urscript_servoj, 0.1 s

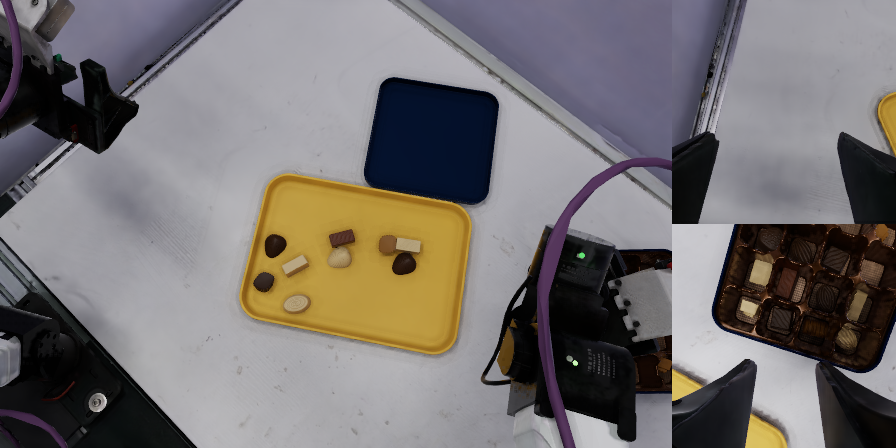R joints 27 120 107 -47 35 48, 480 -147 140, 62 -32 -71, -50 -87 -4, 42. L joints 28 58 52 -27 14 9, 293 421 223, 84 17 -51, 20 -98 0, 86. Camera 247 -6 762, 19 20 -96, 68 -73 -2
servoj([0.4627, 2.1016, 1.8662, -0.8160, 0.6046, 0.8418]) # right
rq_move(130) # right
servoj([0.4876, 1.0052, 0.9086, -0.4659, 0.2452, 0.1501]) # left
rq_move(0) # left

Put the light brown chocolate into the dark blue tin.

servoj([0.4940, 2.0085, 1.7699, -0.6584, 0.4571, 0.6031]) # right
rq_move(126) # right
